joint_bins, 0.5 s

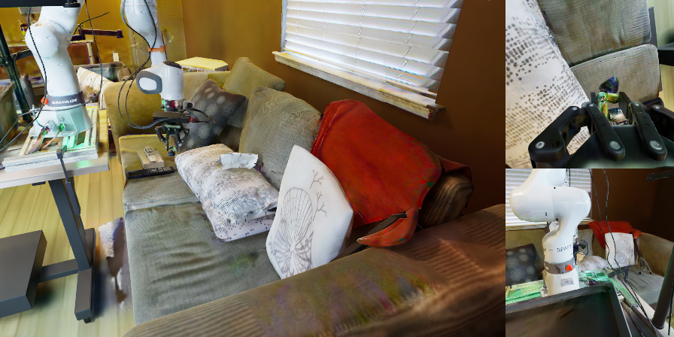R joints -5 32 -8 -148 21 174 -105, 353 -127 -162, -11 0 -99, -94 31 11, 37. Camera 194 -1394 424, 33 81 -48, 92 -38 0

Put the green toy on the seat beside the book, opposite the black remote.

150 127 132 126 130 121 146 71
